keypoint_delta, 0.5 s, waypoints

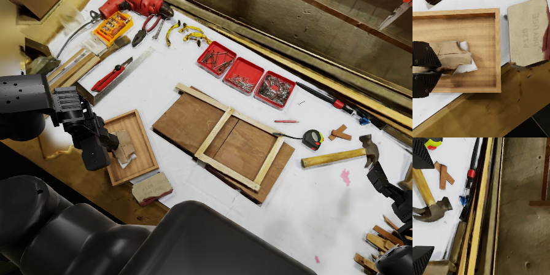R 512 636 105, 23 59 77, 96 0 -28, 108. L -296 708 178, -1 100 0, -92 -1 -38, 9. Camera 771, 0 96 28, 100 0 0

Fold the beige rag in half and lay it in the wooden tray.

L491514496507500503491500497
